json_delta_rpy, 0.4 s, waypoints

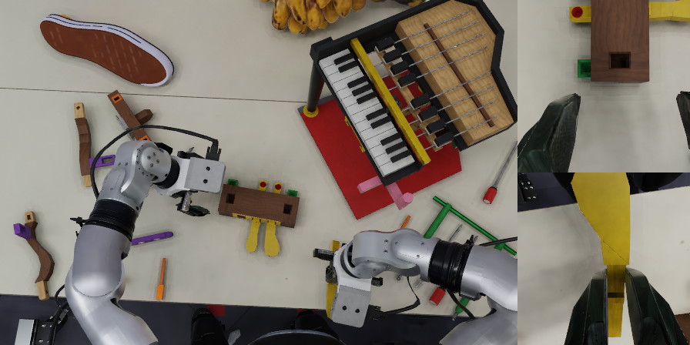R 188 -90 42, -11 19 -98, 19 97 16, 12. L 333 119 69, -6 -53 -84, -98 19 -5, 65. Camera 87 38 933, 31 0 -95, -2 -100 0

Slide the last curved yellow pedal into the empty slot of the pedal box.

{"right": {"position": {"x": -4.4, "y": 12.6, "z": 9.6}, "rotation": {"roll": 15.1, "pitch": 6.2, "yaw": -7.9}, "grip": 0.00}, "left": {"position": {"x": -25.0, "y": -36.0, "z": 20.3}, "rotation": {"roll": -17.6, "pitch": -10.1, "yaw": -2.7}, "grip": 0.53}}
